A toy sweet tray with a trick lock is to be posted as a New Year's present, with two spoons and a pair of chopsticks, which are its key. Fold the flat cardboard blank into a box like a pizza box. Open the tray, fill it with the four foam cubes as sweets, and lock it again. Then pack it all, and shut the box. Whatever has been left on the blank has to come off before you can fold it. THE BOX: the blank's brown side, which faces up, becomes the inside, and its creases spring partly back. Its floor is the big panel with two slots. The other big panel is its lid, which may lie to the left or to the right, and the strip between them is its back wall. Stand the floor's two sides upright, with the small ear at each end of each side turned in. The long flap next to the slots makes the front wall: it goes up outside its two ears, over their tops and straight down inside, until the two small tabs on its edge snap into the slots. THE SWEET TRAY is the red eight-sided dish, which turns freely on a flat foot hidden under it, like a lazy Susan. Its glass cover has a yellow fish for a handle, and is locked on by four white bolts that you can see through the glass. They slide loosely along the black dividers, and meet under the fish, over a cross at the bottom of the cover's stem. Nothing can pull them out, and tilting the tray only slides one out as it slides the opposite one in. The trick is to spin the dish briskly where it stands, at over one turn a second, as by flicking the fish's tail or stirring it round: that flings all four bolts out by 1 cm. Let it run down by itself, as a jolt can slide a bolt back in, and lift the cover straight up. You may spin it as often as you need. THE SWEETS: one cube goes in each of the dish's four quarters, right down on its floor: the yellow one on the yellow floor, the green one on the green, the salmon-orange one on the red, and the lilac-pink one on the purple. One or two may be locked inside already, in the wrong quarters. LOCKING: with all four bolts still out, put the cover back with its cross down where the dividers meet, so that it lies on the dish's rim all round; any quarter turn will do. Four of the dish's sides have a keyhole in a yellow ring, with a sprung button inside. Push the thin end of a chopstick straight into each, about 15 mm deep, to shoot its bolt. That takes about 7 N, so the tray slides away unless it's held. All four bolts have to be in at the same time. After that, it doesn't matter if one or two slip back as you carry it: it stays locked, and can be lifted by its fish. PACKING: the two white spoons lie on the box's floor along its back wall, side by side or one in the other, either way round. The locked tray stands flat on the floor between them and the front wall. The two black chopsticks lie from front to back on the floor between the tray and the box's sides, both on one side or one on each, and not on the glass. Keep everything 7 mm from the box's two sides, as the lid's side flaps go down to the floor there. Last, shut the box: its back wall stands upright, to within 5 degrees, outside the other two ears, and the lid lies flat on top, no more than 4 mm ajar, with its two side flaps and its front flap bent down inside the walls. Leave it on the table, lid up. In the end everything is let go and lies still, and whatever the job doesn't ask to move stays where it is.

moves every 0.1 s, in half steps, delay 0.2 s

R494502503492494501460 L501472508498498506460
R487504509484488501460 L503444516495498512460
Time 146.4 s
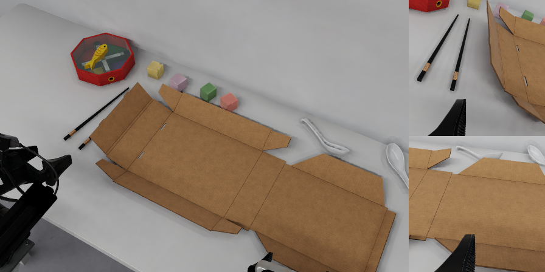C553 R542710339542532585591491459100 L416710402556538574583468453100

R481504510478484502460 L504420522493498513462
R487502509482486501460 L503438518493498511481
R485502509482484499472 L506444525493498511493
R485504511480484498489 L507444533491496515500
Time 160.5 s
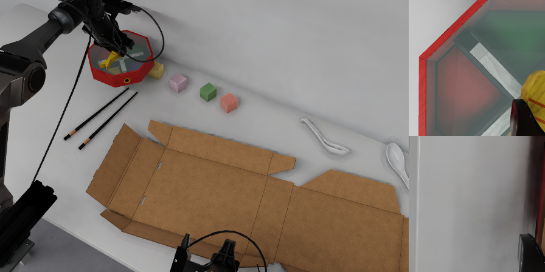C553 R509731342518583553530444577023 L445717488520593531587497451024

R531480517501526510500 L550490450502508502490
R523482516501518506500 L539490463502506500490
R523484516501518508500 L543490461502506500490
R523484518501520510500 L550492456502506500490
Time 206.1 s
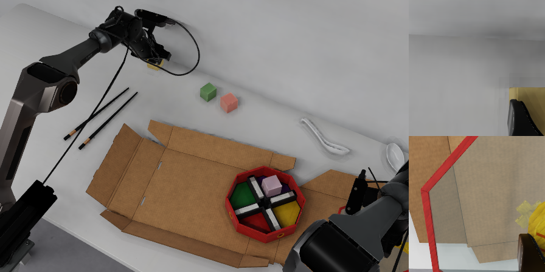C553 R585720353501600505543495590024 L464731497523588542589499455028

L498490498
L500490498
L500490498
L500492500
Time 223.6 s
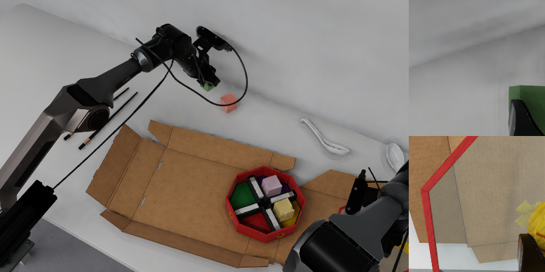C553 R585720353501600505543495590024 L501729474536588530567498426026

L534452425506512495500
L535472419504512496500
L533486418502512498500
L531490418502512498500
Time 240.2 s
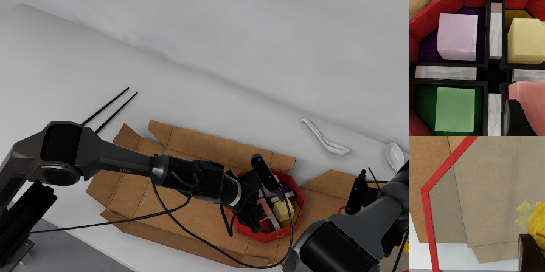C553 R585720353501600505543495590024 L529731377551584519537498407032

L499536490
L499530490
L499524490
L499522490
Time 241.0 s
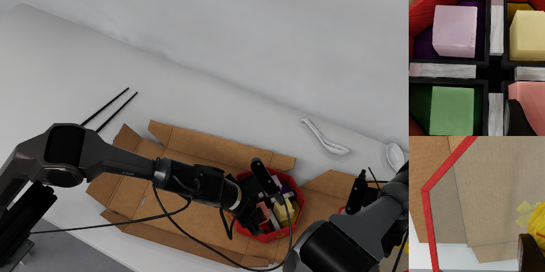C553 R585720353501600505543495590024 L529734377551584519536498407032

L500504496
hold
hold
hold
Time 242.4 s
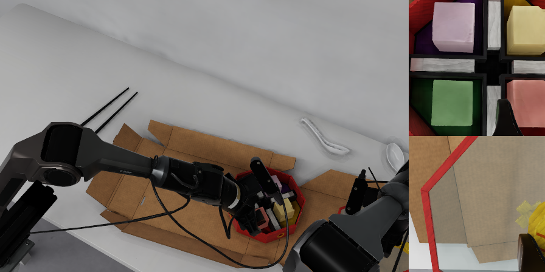C553 R585720353501600505543495590024 L527730377550585518536498407044

R473500514 L440494573494486505500
R447502530 L442494567494488503500
R428504542498500502490 L444492566494488503500
R443500535 L460490549496492502500
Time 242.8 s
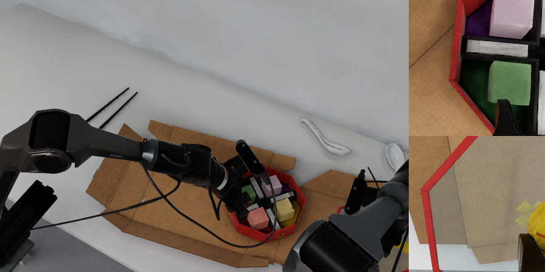C553 R582720354500600504543496590024 L518730388545587519543498410044

R443500533 L460490549496492502500
R437500535 L456490553496490502500
R426500542 L449490562494488503500
R443498531 L460490549496490502500
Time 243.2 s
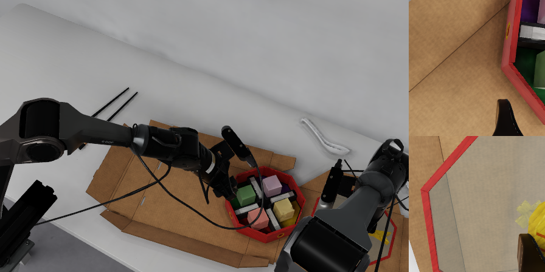C553 R572721361499600503543497590024 L511731397541589520548497412044

R443498531500500500490 L456492549496492502500
R439500535 L450494552496490504500
R428500542 L443494559494490503500
R445500534 L456492549496490502500
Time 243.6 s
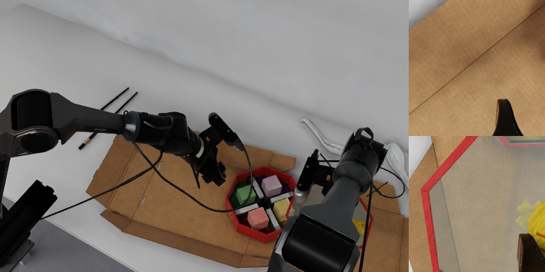C553 R561721367498600503542498591024 L504731405538590520553497415044

R445502536 L454492546496490504500
R440502541 L448492550496490504500
R430502548502500498490 L439494555494490505500
R447502538 L448494544494492505500
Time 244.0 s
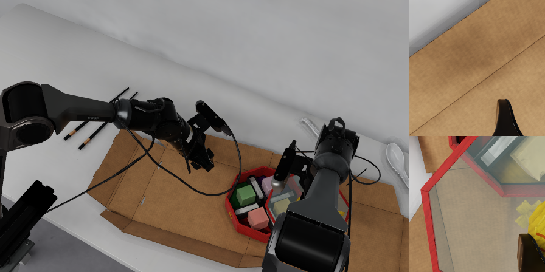C553 R551721373498600503542498591024 L497730414535591520557496418044

R447502536 L448494542494490505500
R440502541504502498490 L444494546494490505500
R428500548 L435496553494488505500
R445500538 L448496542496490504500
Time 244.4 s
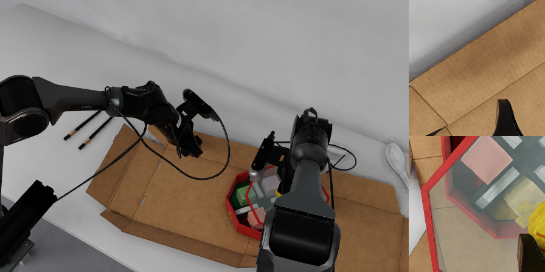C553 R541721379498600504542498591024 L489730422532593520562496421044

R470500522 L447496540496490506500
R491500509 L440496545494490505500
R500500504 L429496552494488505500
L425494556494486505500
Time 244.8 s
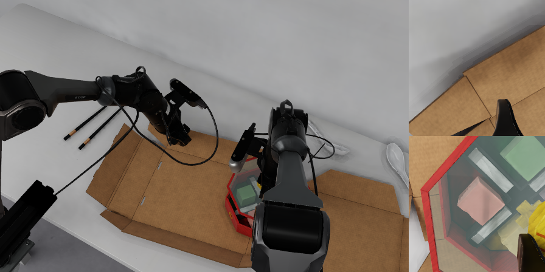C553 R534722383498600504543497590024 L481731430528594520566496425044

L425494554493486507500
L425494552491488507500
L427494554492488505500
L429494554494488505500
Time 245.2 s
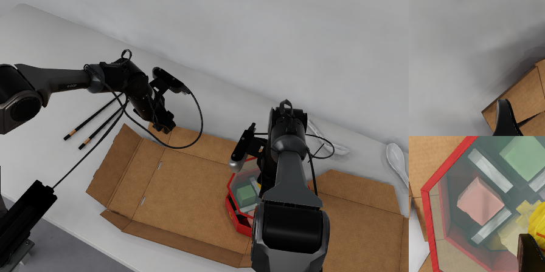C553 R534722383499600504543497590024 L471731439523595519571497430044

L429496554494486505500
L429498552492486505500
L430502550491488507500
L436504545492488505500
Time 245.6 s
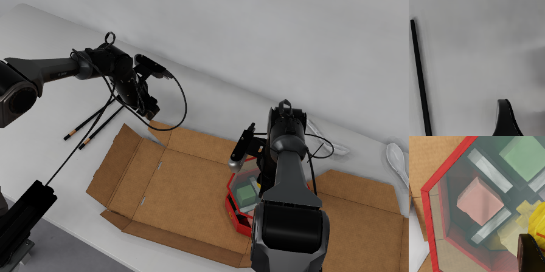C553 R534721383499600504543496590024 L460730449519596519576498435044

L451504532492492505500
L460508525492494503500
L464510519494494503500
L468512517494494501500
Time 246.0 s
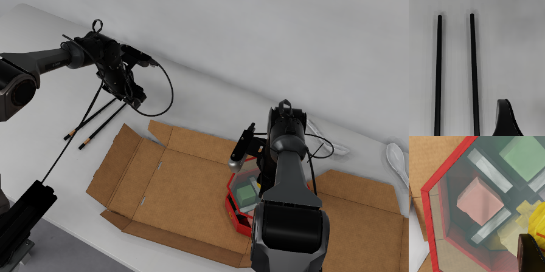C553 R534721383499600504543496590024 L450730457515597517580498440044

L473510516494494501500
L477508512494496501500
L479508508494496501500
L481506506
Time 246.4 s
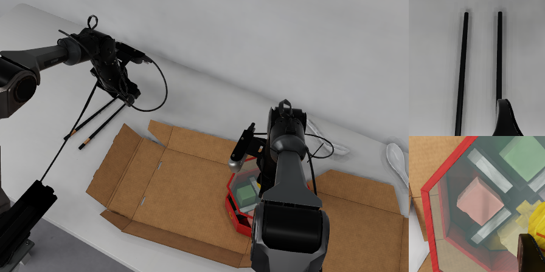C553 R534721383499600504543496590024 L446732460513598516582499443044

L481506506
L481506508496496502500
L486506505
L490504501
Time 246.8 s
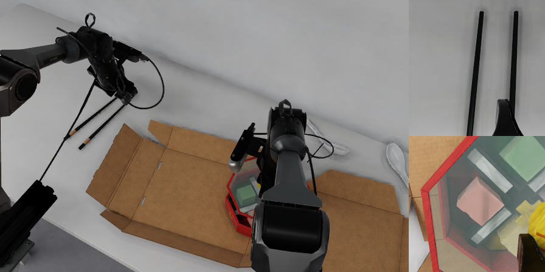C553 R534721383499600504543496590024 L443732462512598516583499444044

L492502499
L492502497
L492502497
L492502497
L494502498
L496502498
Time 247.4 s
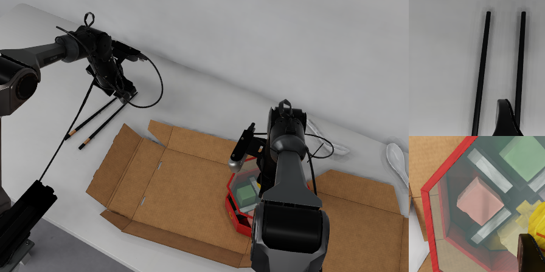C553 R534721383499600504543496590024 L442733463511598515583499445044

hold
hold
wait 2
R500518502496500502490 L502524502500500500482
R500534502494500501490 L504544504500502500482
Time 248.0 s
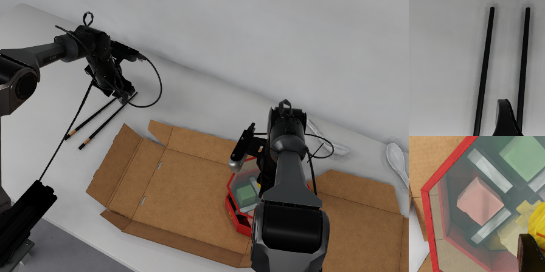C553 R534721383499600504543496590024 L442733463511598514584498445044

R500542502494500501490 L505552506500502500491
R500538502 L503550506
R500532500 L504540504
R500526498 L504532504
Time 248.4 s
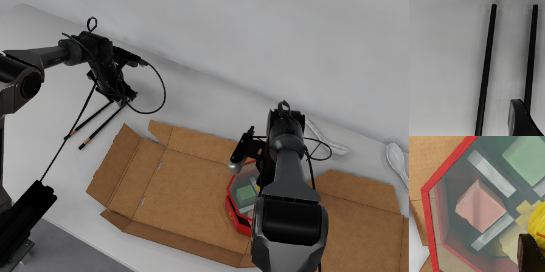C553 R534726384499600502543499590024 L442739463511599513583498445027

R500522498 L504526504
R500516496 L504516502
R500516496 L504510502
R500520496 L502504500
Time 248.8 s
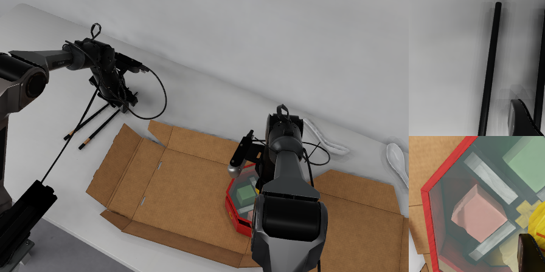C553 R534729384499600502543499590024 L442744463511599513583498445027

R500522496
R500526498 L502504500
R500522498 L502504500
R500514498
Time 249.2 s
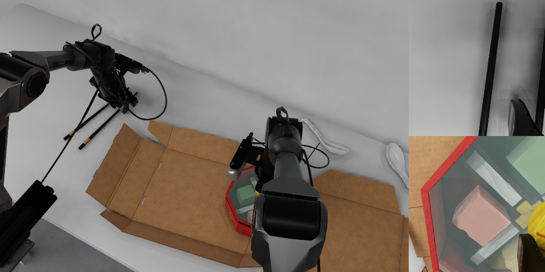C553 R534732384499600501543500590024 L442745464511598513583498445027

R500508498
R500506498
R500506498
R500506498
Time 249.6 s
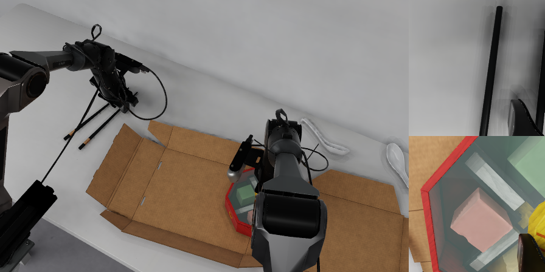C553 R534733384499600501543500590024 L442745464511598514583498445027

R502504498
hold
hold
hold
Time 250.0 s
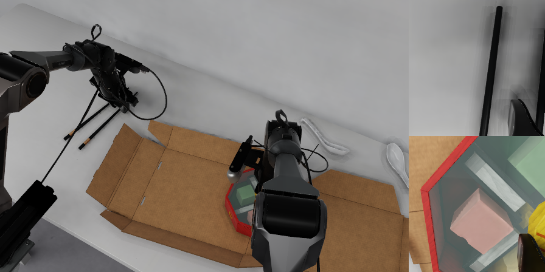C553 R534734384499600501543499590024 L442745464511598514583498444027

R500502500498486500490 L500502498500500500474
R500502500498472500490 L500502498500500500474
R500500502500460500490 L500502498498498500488
R500500502498454500490
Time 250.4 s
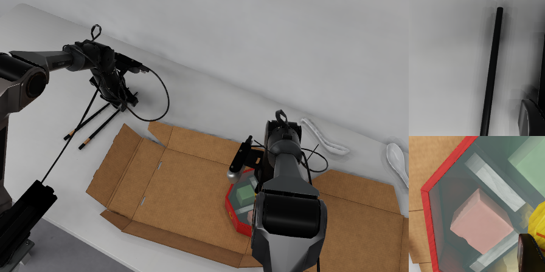C553 R534734384499600501540499592024 L442745464512598515583499445009

R498500502498454500490
R500500502498454500490
R500502504500454500490 L498496498511500491497
R500500504500452500490 L500490500523500484497
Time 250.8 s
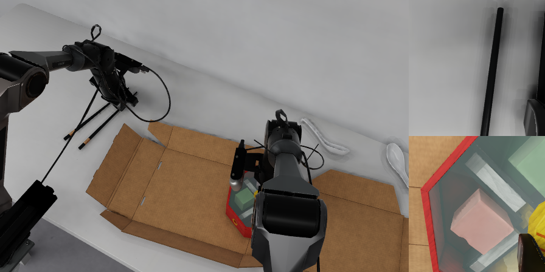C553 R534734384498600501518499598024 L442745464512598515583499445005

R500500504500452500490 L502488502536500477497
R500502502498452500490 L501490506540500475497
R500502502498454500490 L501488508542500473497
R500502504498454498490 L501488510542500473497
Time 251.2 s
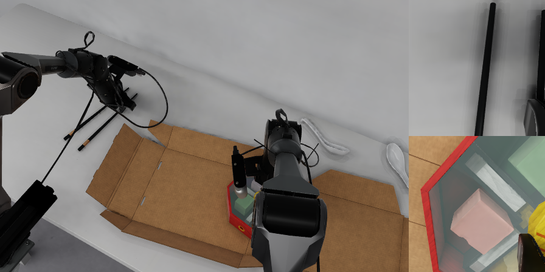C553 R534734384498600501489499599024 L443744463522593528583498444005

R500502504498468500490 L499488510530498482497
R500502502498482500490 L497488512519498492497
R500500502498492500490 L497474510510498497497
L497464510506498499497
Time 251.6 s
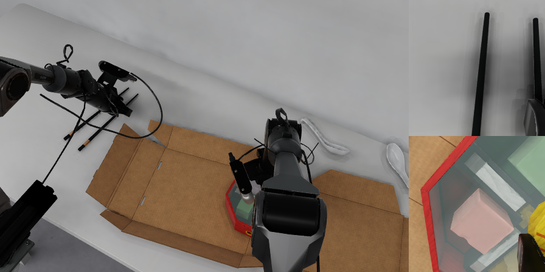C553 R535734384498600501472499596024 L443744463532585541582497443005

L497456510506498499497
L501450510506500499497
L503448514508500499497
L503448516510500497497
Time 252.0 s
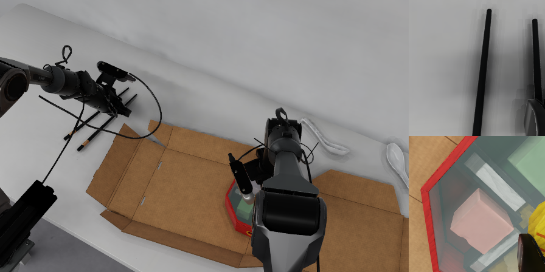C553 R535734385497600500470499595024 L442743462531586541583497444005

L504446518510500497497
L506446519510502497497
L506446519510500497497
L506452521510500497497
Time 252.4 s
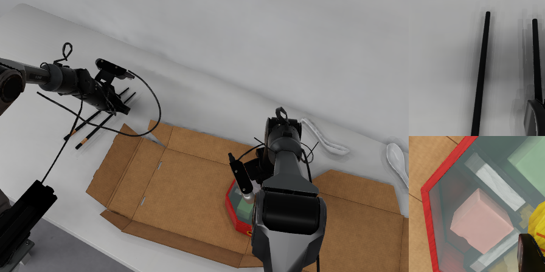C553 R535734385497600500470499595024 L442740461531586541583497444005

L504458520510500497497
L506462519510502497497
L506462519512502497497
L506462521512502497497
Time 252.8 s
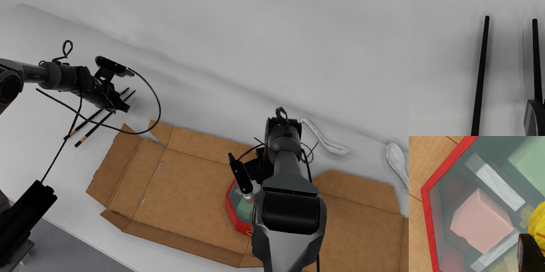C553 R535734385497600500470499595024 L442739461530586540583497444005

L506462521512500495497
L505470516510500497497
L501480512506500499497
L499490508
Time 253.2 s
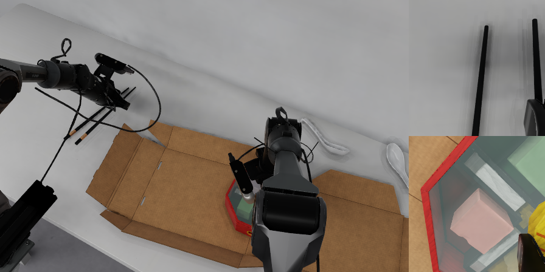C553 R535734385497600500470499595024 L443736462531585543583497444005

L500496506
hold
hold
hold
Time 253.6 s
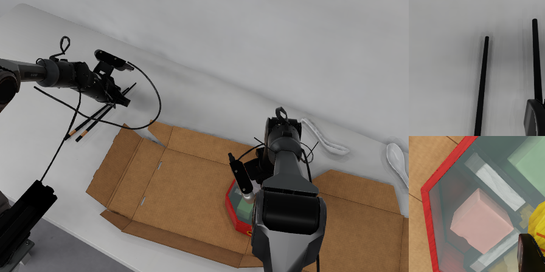C553 R535734385498600500470499595024 L443734464532584544583498444005

hold
L511466489502506500497
L520432480504514500497
L540436459506528502497
L557462441506540504497
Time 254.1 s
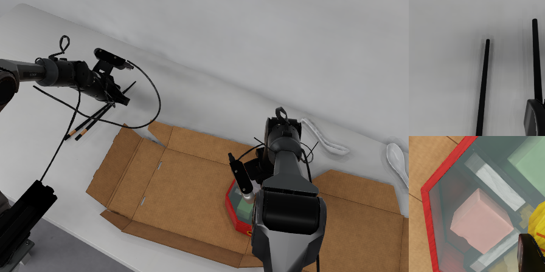C553 R535734385498600500470499595024 L443730464533583546582499443005

L568492429503548506497
L569506421503550508497
L567510421503550506497
L567508421503548506497
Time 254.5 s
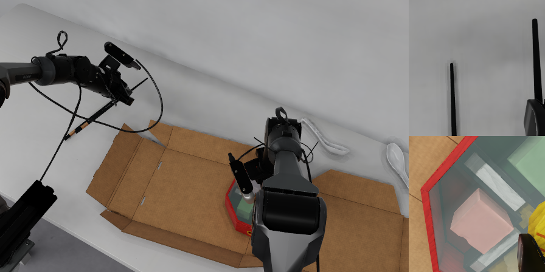C553 R535734385498600500470499595024 L453724456541581542567505426005

L567508421505548506497
L565506421505548506497
L563508419505548506497
L563506419506550504497
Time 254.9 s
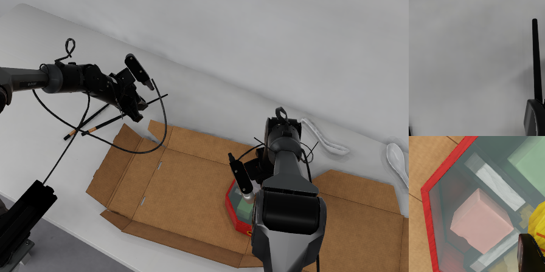C553 R535734385498600500469499595024 L464724445548581534545511411005

L561508417503550506497
L561508417503550506497
L561508417503548506497
L561508417505548506497
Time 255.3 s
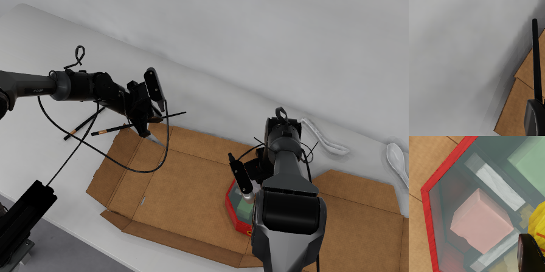C553 R535734385498600500469499595024 L473724436554580526522516404005

L561510417503548506497
L559514415503550508497
L559516415503550508497
L557516414503550508497
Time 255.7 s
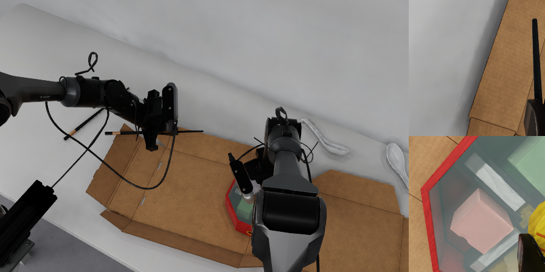C553 R535734385498600500469499595024 L483722424557580516497522402005

L555528416503550508497
L551538420503548508497
L535536439501534508497
L520548455500522506497
